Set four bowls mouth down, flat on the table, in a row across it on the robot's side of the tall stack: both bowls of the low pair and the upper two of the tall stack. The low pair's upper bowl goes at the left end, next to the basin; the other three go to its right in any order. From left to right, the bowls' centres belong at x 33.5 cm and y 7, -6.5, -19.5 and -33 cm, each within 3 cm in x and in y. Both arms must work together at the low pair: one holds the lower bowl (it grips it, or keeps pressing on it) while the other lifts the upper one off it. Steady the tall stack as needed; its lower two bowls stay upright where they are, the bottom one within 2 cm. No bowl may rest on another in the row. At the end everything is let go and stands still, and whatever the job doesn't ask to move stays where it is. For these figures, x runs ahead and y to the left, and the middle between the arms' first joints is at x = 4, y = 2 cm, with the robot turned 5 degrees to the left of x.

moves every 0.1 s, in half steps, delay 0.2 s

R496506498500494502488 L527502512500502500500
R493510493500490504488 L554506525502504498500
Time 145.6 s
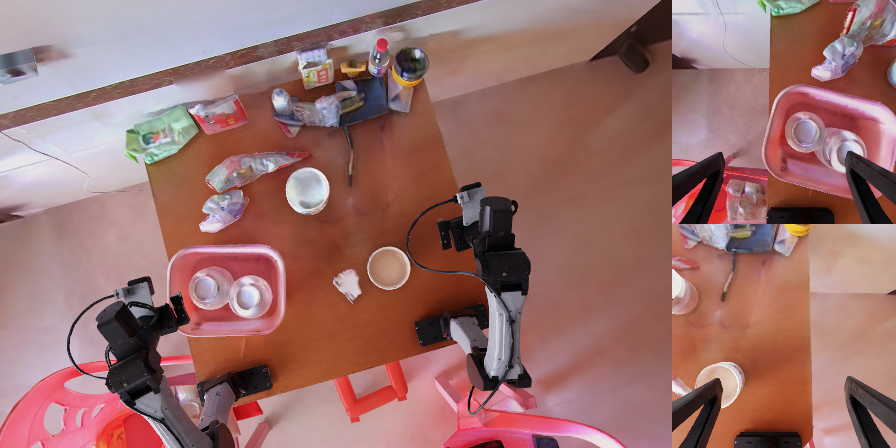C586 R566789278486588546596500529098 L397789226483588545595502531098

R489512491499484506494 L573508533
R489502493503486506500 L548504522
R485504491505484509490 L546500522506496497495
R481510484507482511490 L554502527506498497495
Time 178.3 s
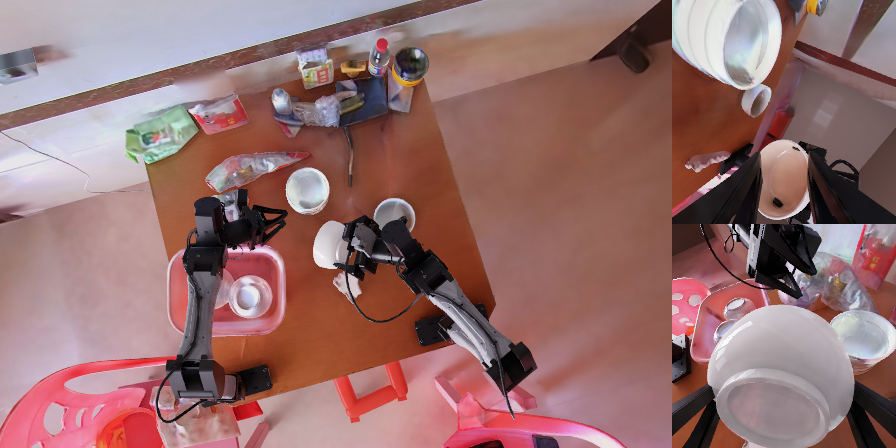C586 R496806259415551512525521594094 L464811274584545531525418551038

R454522494492508459490 L442528539546526550500
R452522494489510461490 L442532539542526552500
R452526496487510461490 L442536537540524552500
R454530494485510461490 L445538535538524552500
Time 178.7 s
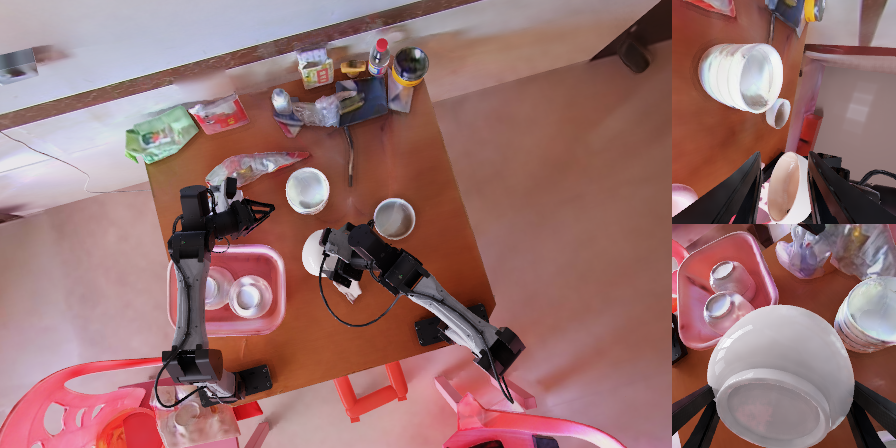C586 R490813255432573507531521593094 L455811279576556532548418530038

R456534498485510461490 L447540533534524551500
R456538498485510461490 L449540534532522551500
R462552503489508467490 L455542528528520549500
R470564503492508475490 L462542523524518544500
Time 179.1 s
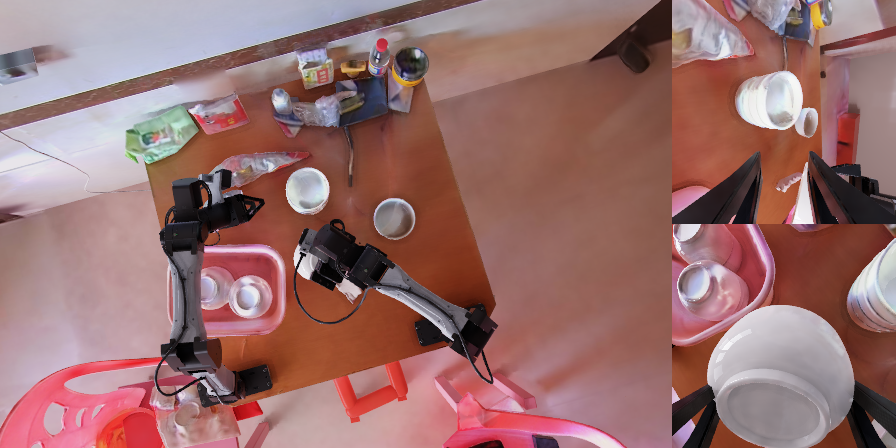C586 R484821253453589500539521590094 L448813284565567535569428510038

R480564502494506479490 L468538519519516540500
R484566501492504479490 L472538520517516538500
R484570501492504481490 L476536522517516536500
R484574501492504481490 L480536520517516536500
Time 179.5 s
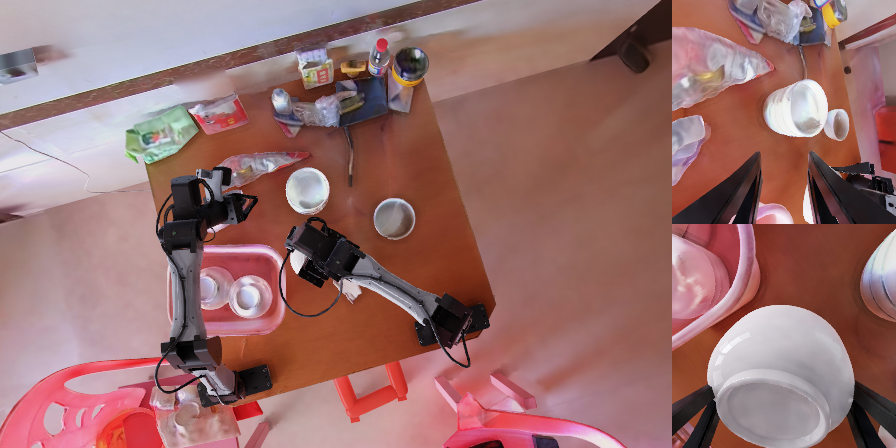C586 R481833253468595496545519587094 L442816287554574540582443496038

R486572499493502485490 L482536519517514534500
R484562499497500492490 L491536515513514531500
R486550497 L498540504507512529500
R495548490 L500540498504512524500
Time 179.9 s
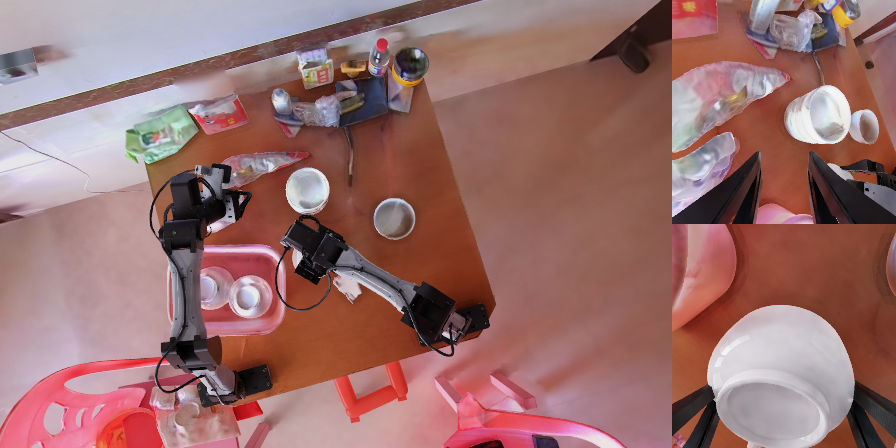C586 R479846254477597493548518586094 L438817291545577546589457485038

R503552486495500491490 L501536494502510520500
R507552485495500491490 L502530496504510520500
R505546486495500491490 L506530497506510521500
R505538486495500493490 L509526495506510521500
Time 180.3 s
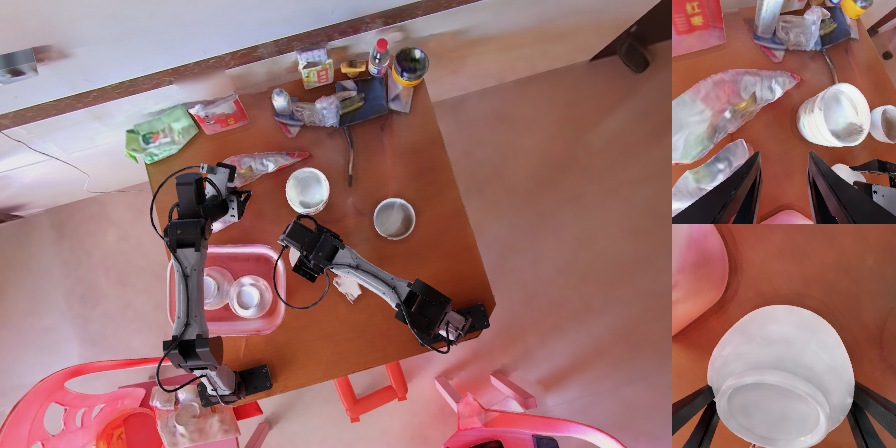C586 R478851255476597494548517586094 L437820292539579548592467480038

R503536486497500494490 L509522491506510521500
R505538486495500493490 L507514491506508519500
R505538486495500493490 L507510491508508519500
R505534486495500493490 L505506490507508515500
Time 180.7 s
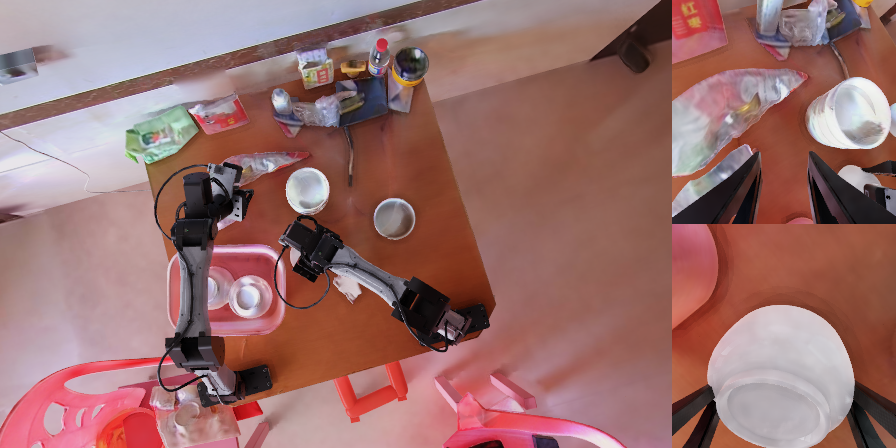C586 R478854255476597494548517586094 L438824293534580549594475476038

R505528486495500493490 L505504488503506512500
R505524486495500493490 L503502488501504508500
R505524486495500493490 L505500488501504506500
R505524484495500493490 L505500488501504506500
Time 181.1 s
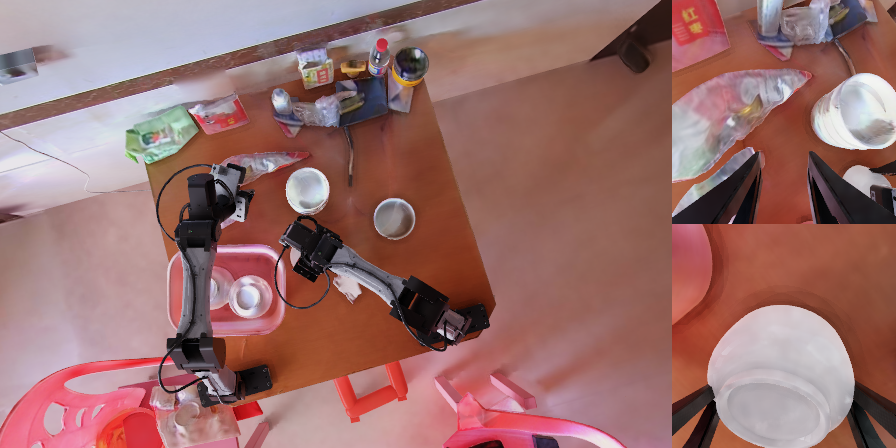C586 R478856255476597494549517586094 L438824294531581550594480474038

R505524486495500493490 L507500489501504506500
R505524486495498493490 L505498492
R505524486495498493490 L502500496
R507522487497498494490
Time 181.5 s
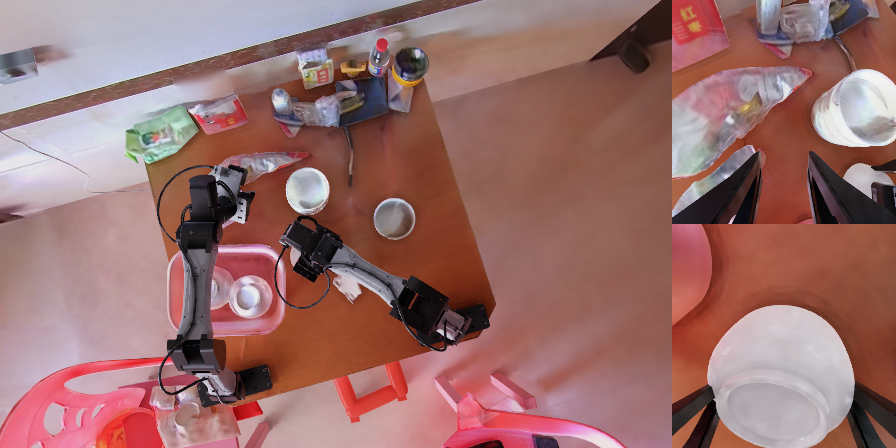C586 R478856255476597494549517585094 L438824293530581550594482472038

R507518491496498496490
R508510497
R506506499
R506506499
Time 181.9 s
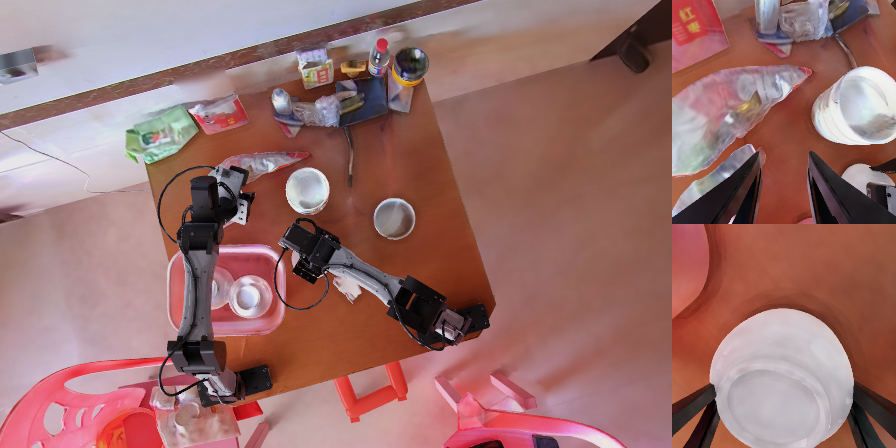C586 R478858253478597493549517586093 L438824292529581550595484472038

R506506499
R506506499
R506506499
R506506499
R506506499
R506506499
R506506499
R506506499
R502500500498500498514
R498494502498500498506
R494486503498500498505
R487468509
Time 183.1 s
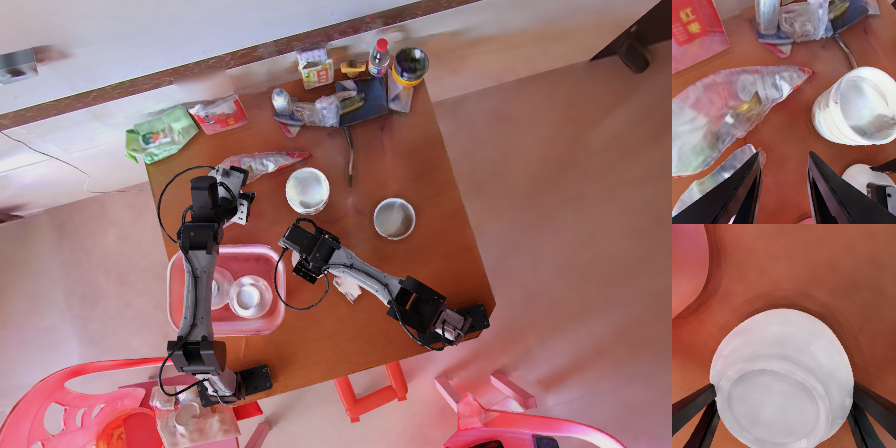C586 R478859253478597492549517586095 L438824292529581550595484472038

R481436512
R474406516505500507500
R464398523509500513500
R467386527512500519500 L525500508
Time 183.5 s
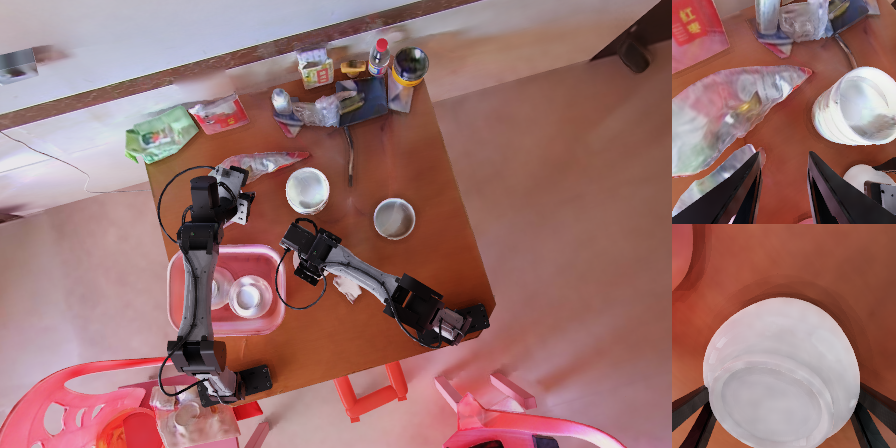C586 R480858251485598488550518585098 L438824292529581550595484472038

R486382521512500519500 L553500519
R492384521512500519500 L556500523
R498374526519500534500 L561502536
R505364533528498547500 L560514544498494500500
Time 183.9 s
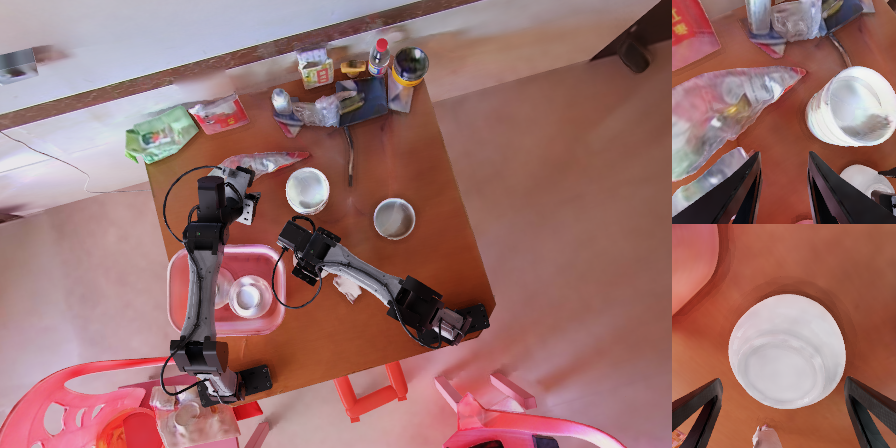C586 R480851252488598487550518585098 L444824292530581550594484469038

R512376527524498542500 L545526538496492500500
R532390525523498540500 L551536537494492499500
R542410526523496540500 L555538541496492500500
R540420522519496534500 L543532538498492500500
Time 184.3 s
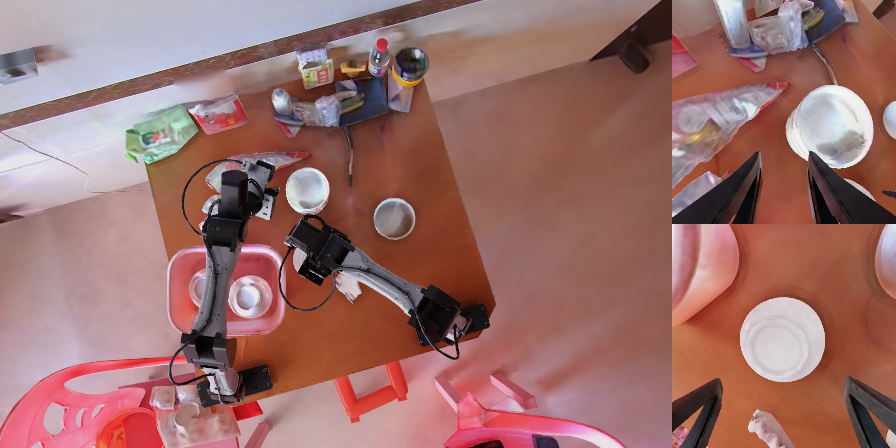C586 R483841254475597493548518586098 L454823296531580551593484468038

R544416524523496536500 L535548531496494500500
R546420522523494538500 L519556530498492502500
R554424523521494536500 L513562529498492502500
R544426522519494532500 L509564517494494501500
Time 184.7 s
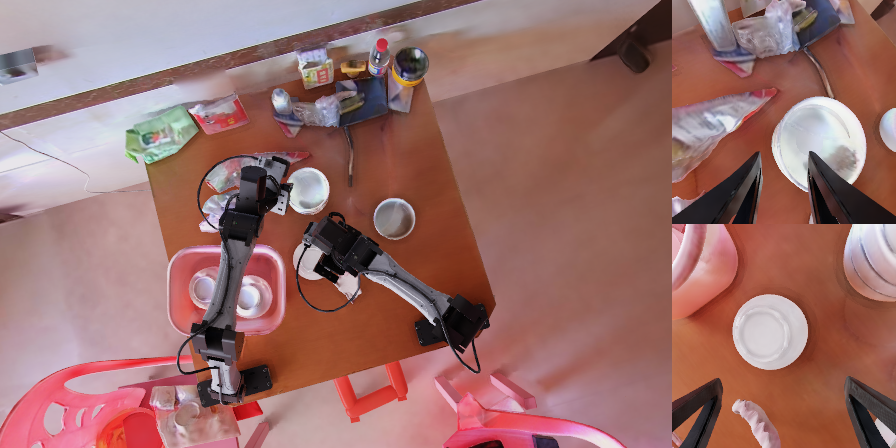C586 R491837256463593499546519587098 L462827299531580551593484468038

R531432517518494528500 L501568506490494503500
R523440514518494524500 L496570502488496503500
R519440514518494522500 L496566502488496503500
R515440513516496520500 L496564502488496503500
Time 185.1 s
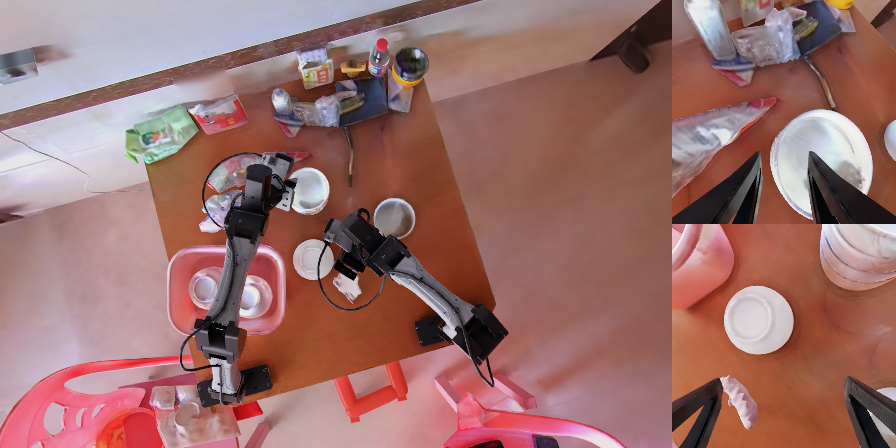C586 R500834259454589502544521588098 L464829302531578554594484469038

R513440515516496520500 L498560502490496503500
R511442515516496520500 L498560502490496503500
R511442515516496520500 L496560502490496503500
R511440513519498518500 L498558502490496503500
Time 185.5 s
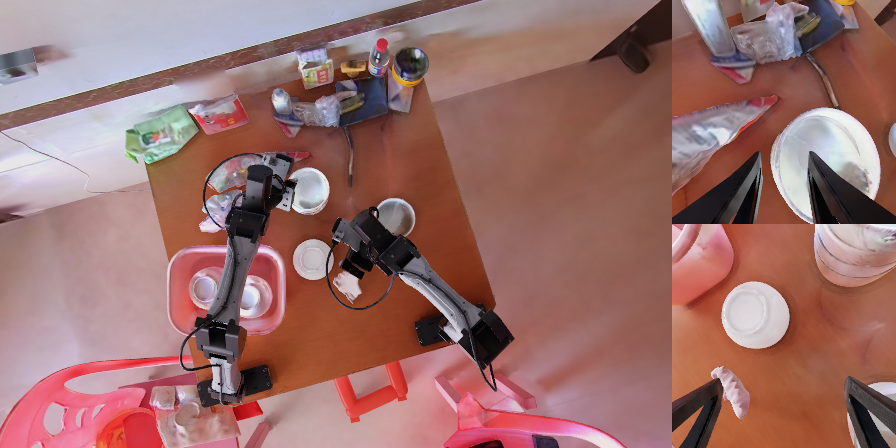C586 R503834259451587502542521588098 L464831302531578554594484469038

R505440512517498518500 L496556502490496503500
R501442512517498516500 L496552502490496503500
R497444512515498515500 L496552502488496503500
R497446510515498513500 L498550502490496501500
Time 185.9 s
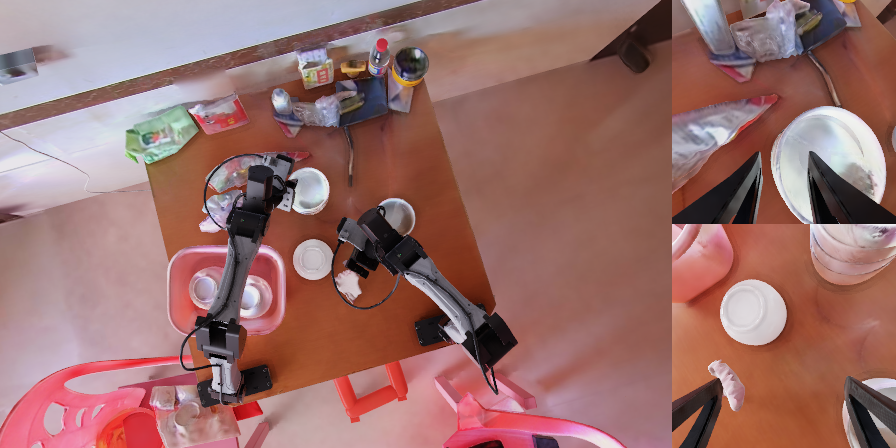C586 R506834260450586503541521589098 L464832302531578554594484470038

R497446510515500513500 L496550502490496501500
R497446512515500513500 L498538502492498501500
R495452510513500511500 L498522500494498501500
R495466508509500509500 L498508500
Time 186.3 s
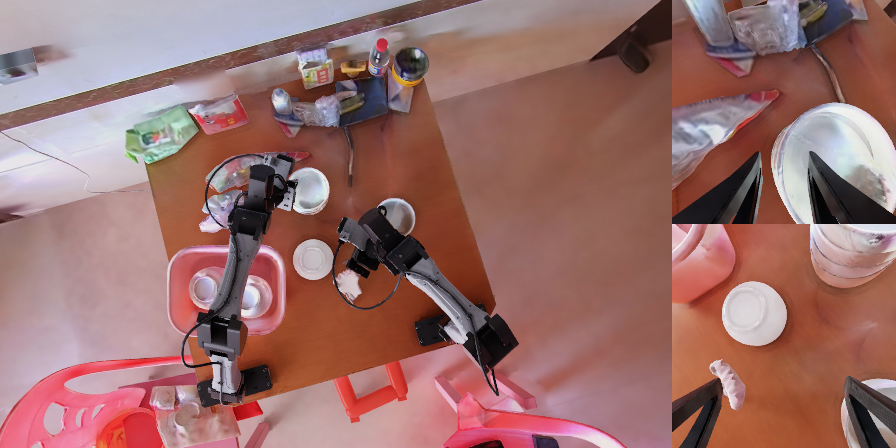C586 R506832260448585504540521589098 L464837302530580552594484471038

R495478508506500505500
R495484508 L500494502
R495486506 L500494502
R495490506 L500494502
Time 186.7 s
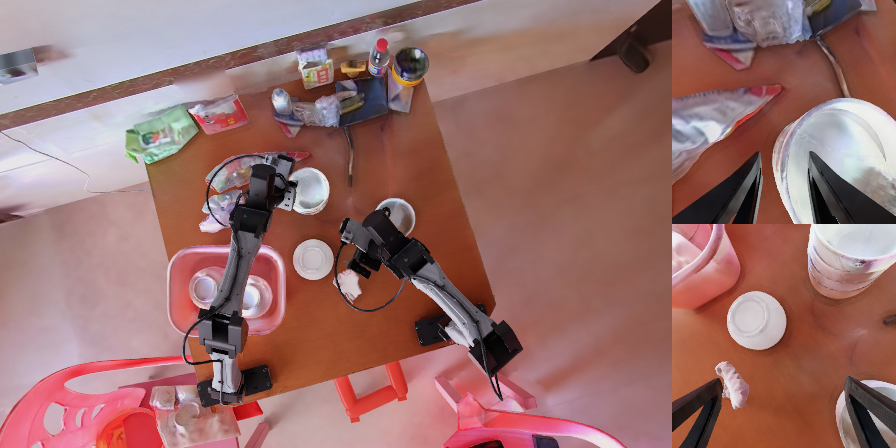C586 R506828261445583507539519590098 L464839302529581550595484472038

R498494502 L500492504
L500492504
L500492504
L500492504
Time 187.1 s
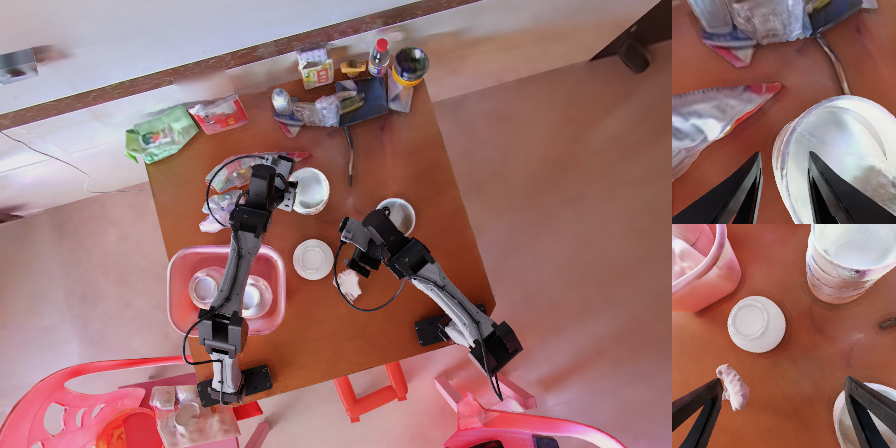C586 R505827261444583508539518590098 L464839301529582550595484472038

L500492504
L500494502
L500498502
hold
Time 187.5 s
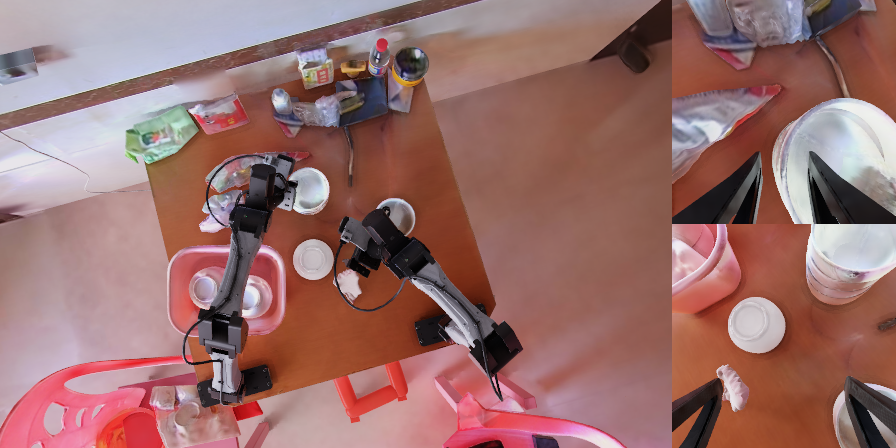C586 R505826261444583508539518590098 L464839302529581550595484472038

hold
L500500500500500500461
L500500500500500500461
L500500500500500500487
hold
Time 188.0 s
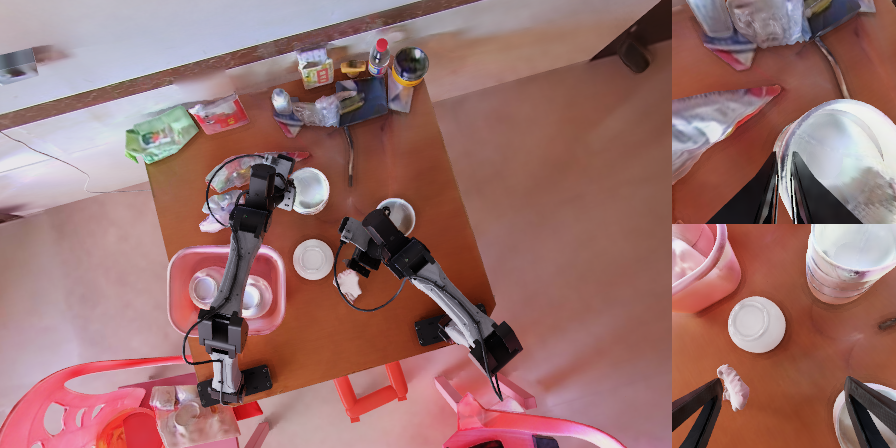C586 R505827261444583508539518590098 L464838302529581550595484472008

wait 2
R514482503503500506500 L501468508
R526462504507500513500 L504436518
R530450505510498519500 L508422519499498486497
R524454498510494523500 L513416517499496470497
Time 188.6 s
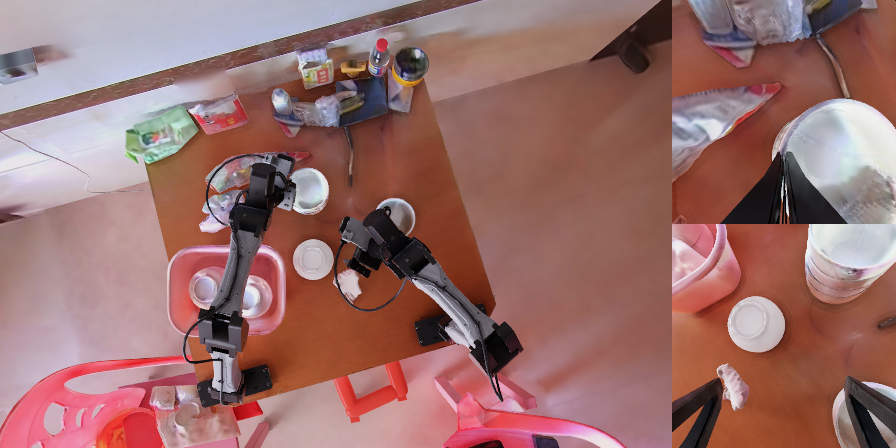C586 R506825262444582509540518590098 L464838302528583548595484473004

R519470494508492525500 L518432502492494457497
R517482489508490525500 L518450496485492448497
R517490487506490523500 L519462490479490446497
R515492485506490523500 L523462486479490442497
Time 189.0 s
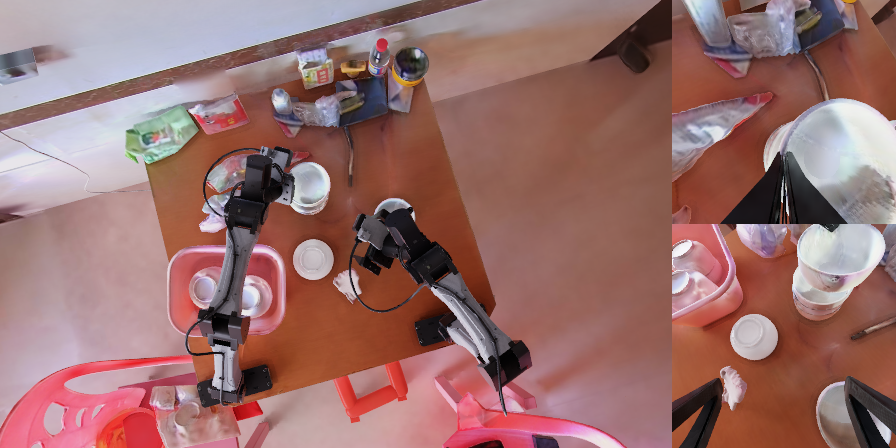C586 R511814264434573517539514591098 L465828303535582546593474476004

R511492487506490525500 L530456481479492440497
R511494487504490524500 L532454475479492440497
R509496487504488524500 L533458465475494440497
R507498487504488524500 L534452457475494440497
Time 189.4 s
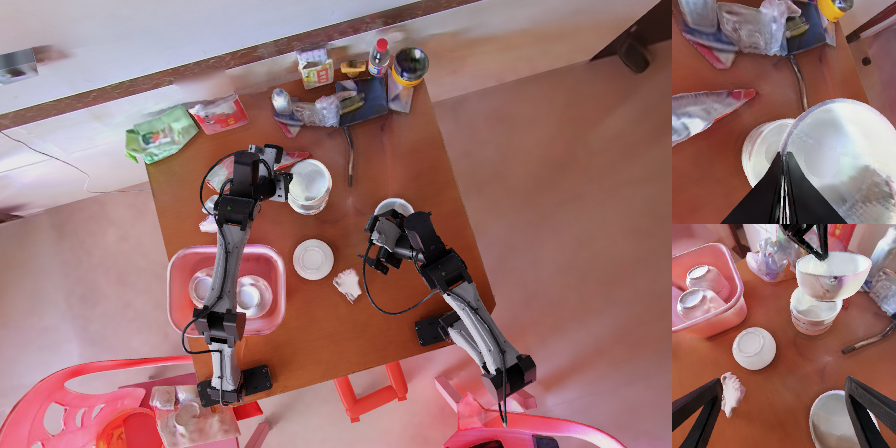C586 R514809265425562522536512592098 L467826302550576541586451486004

R503498486504488524500 L534434453477492438497
R503500484504490524500 L535416449480492436497
R501502484504490524500 L535406445482492436497
R501506484502490524500 L535408441480494436497
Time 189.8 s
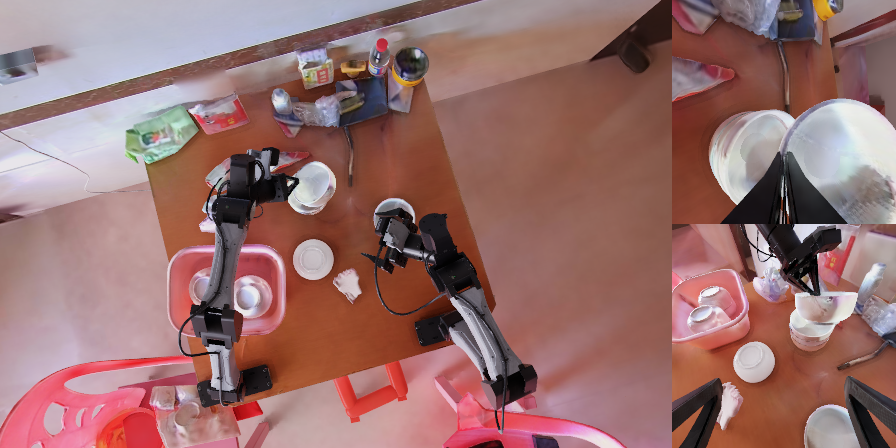C586 R516804266416549525533509594098 L470830299564568535573431500004

R501508486500492526495 L536418433475496438497
R499512488498492526495 L536426429473496437497
R499514486496492524494 L537430425471496439497
R497516486494492524500 L537432419467498439497
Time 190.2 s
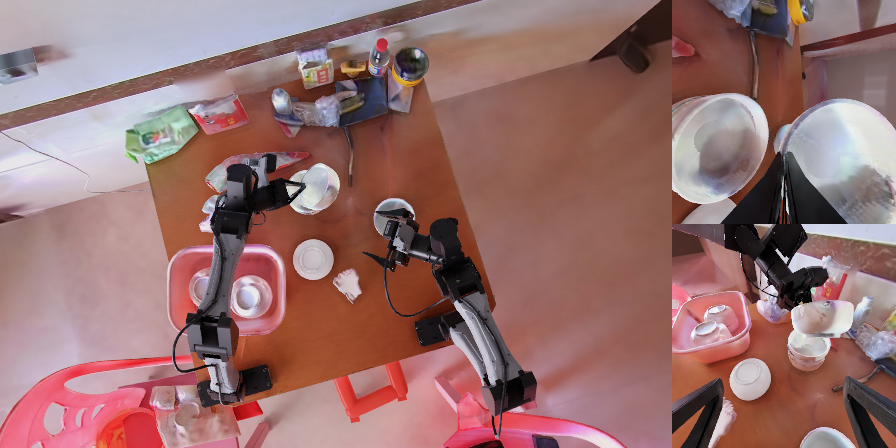C586 R516799266410534527530503595095 L475825295578551536552415510004

R497520488494492524500 L540434415467498441497
R495522488492492523500 L544440412463500440497
R495528488490492521495 L549450406461502442497
R495530490488494519495 L547458406459504446497
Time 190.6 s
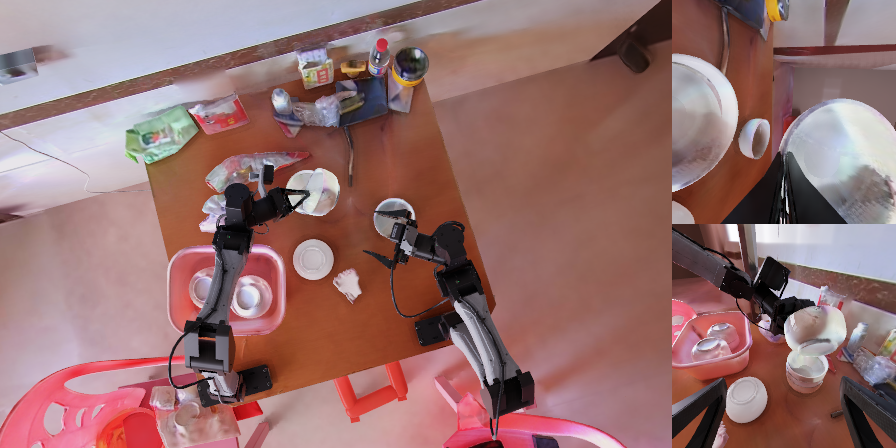C586 R516796267405517527527498596091 L479821289586531540525405518004

R497536492485494513500 L533466425461504460497
R494544495481496508500 L526470436466504473497
R492546499482496504500 L521464446480502478497
R492546499482496504500 L521458448490502481497
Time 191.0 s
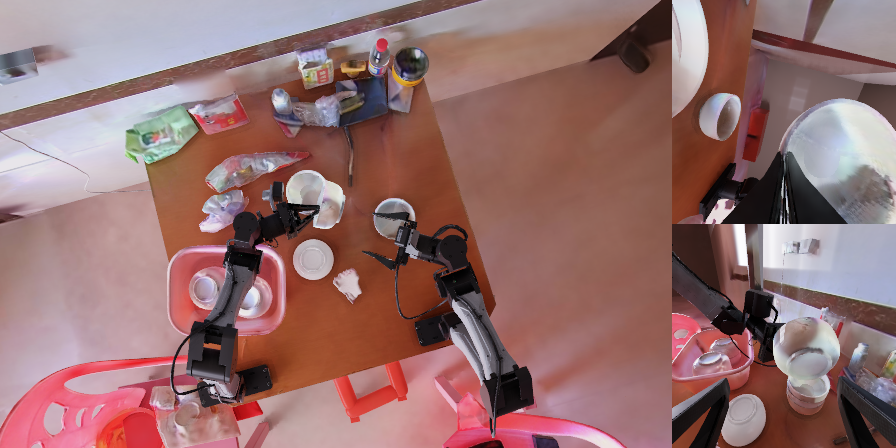C586 R515793266403504525525495597086 L486820280591515538502405532004

R494544499484498503500 L518458453493502485497
R494546497484498501500 L514462459495500488497
R492544497486496501500 L509462465499498490497
R492544497488496501500 L509462465501498490497
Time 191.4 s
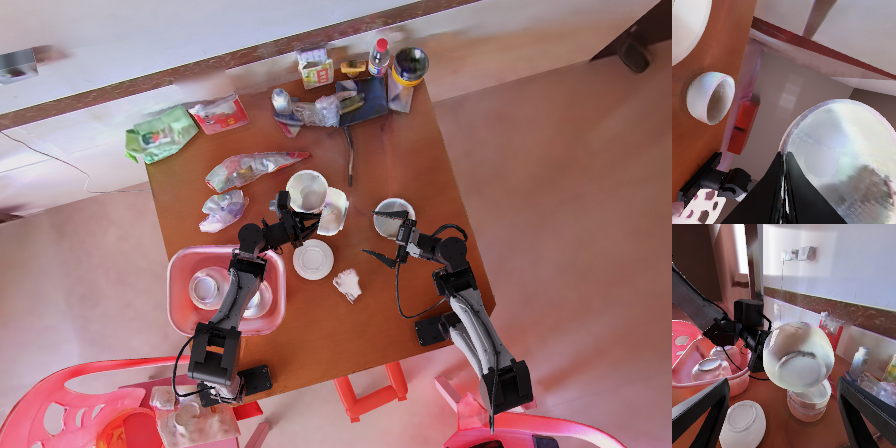C586 R515793266403500525525497597086 L490819275592511536495408540004

R492546497486498501500 L511462465503500490497
R492546495486496499500 L511462467503500490497
R492544495486498499500 L507464470503500492497
R494544497486498497500 L502464476505500494497
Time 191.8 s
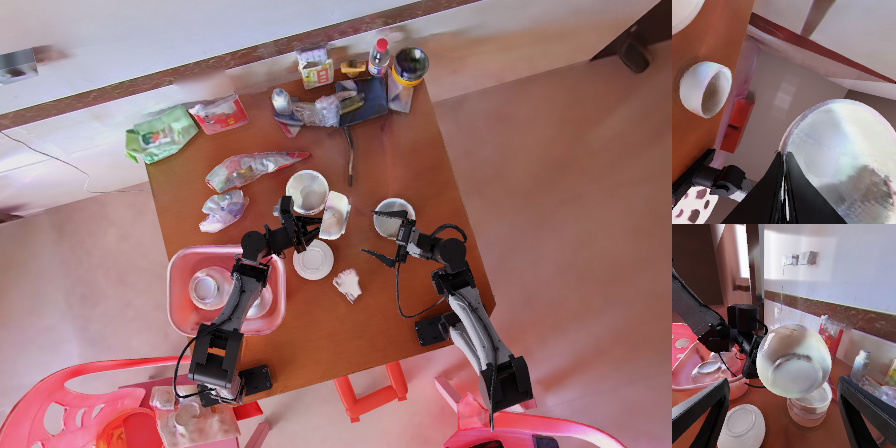C586 R514793267403498525525496597086 L492819272593508537491410542004

R494544495486498497500 L500464478506500497497
R496542498486498497500 L500462478508500497497
R496542498486498497500 L500462478510500497497
R498534498488498497500 L500462478510502497497
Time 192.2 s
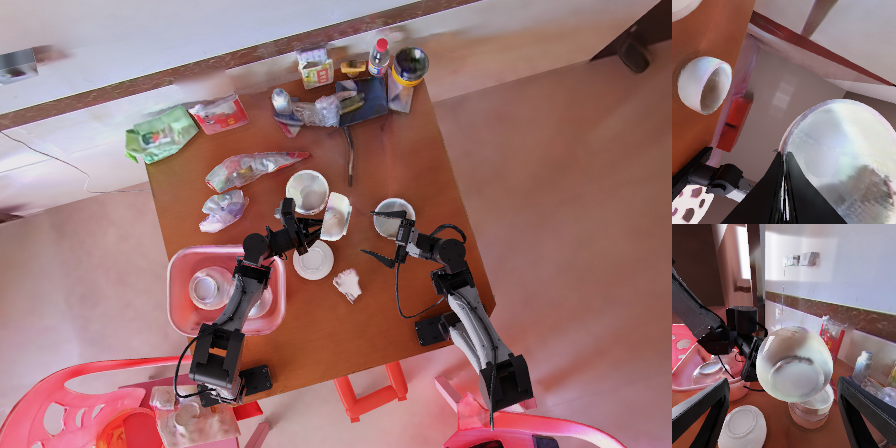C586 R514793266403497524524497597086 L492819271593508537490411544004

R498518498494500499500 L501466484508502497497
R498506498 L501478490
L501494494
L500504496
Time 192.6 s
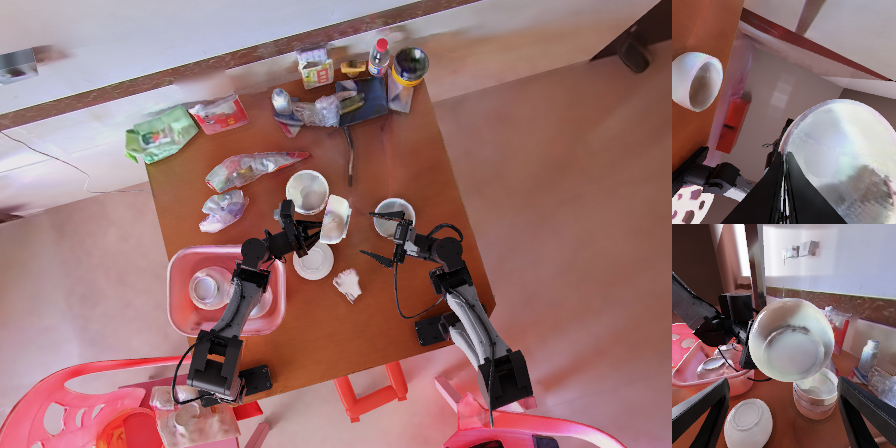C586 R513798266403500523523502597086 L492814269592505538489409541004

L500504498
hold
hold
hold
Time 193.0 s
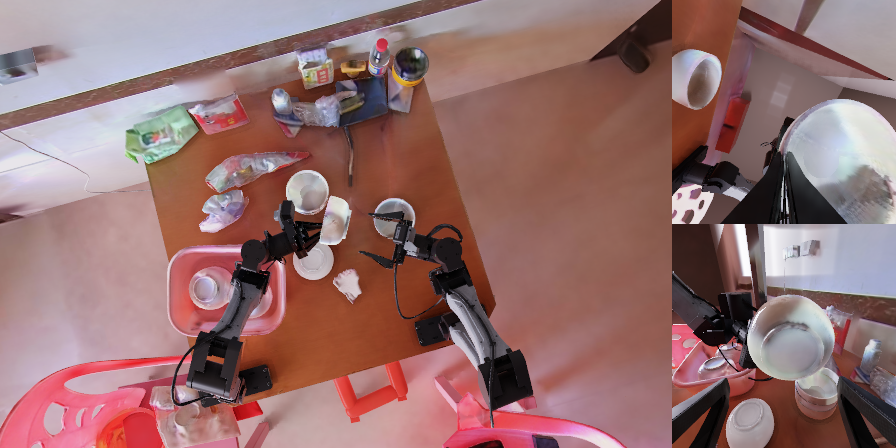C586 R513798266403500523523503597086 L492814269593505538488409541004

R483496515501490506509
R467490527503480514509
R451498530497472516505
R448488521494468518500
R461480511495474514500
R467484509493484505500
